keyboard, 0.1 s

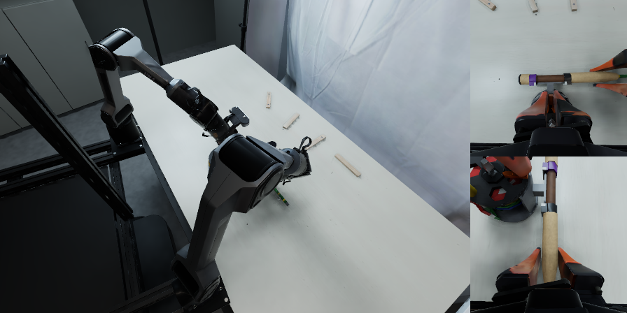R 105 655 419, -25 88 40, 85 0 53, 26. L 6 606 503, 38 90 21, 50 0 -87, 7. Camera 688, 1 79 61, 100 -1 0

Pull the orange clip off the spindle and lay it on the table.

R> x26 L> x7
